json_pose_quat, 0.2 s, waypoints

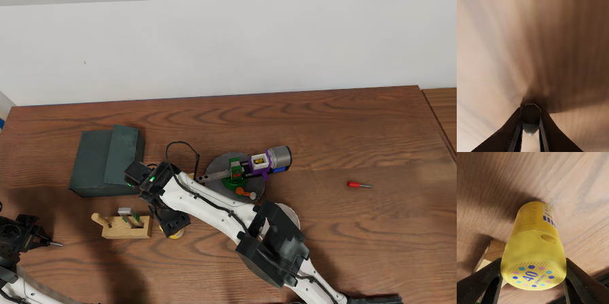R 247 149 86, -13 16 -98, -85 -53 2, 53. L 237 527 14, -6 -24 -97, 97 -24 -1, 15. Camera 55 -3 819, 48 -3 -88, -6 -100 -1
{"right": {"position": [0.247, 0.149, 0.086], "rotation": [0.038, -0.870, 0.483, 0.094], "gripper": 0.053}, "left": {"position": [0.237, 0.527, 0.014], "rotation": [0.075, 0.779, 0.614, -0.101], "gripper": 0.015}}

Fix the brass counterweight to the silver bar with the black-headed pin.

{"right": {"position": [0.246, 0.148, 0.081], "rotation": [0.031, -0.870, 0.484, 0.095], "gripper": 0.091}, "left": {"position": [0.238, 0.527, 0.016], "rotation": [0.077, 0.781, 0.611, -0.100], "gripper": 0.003}}
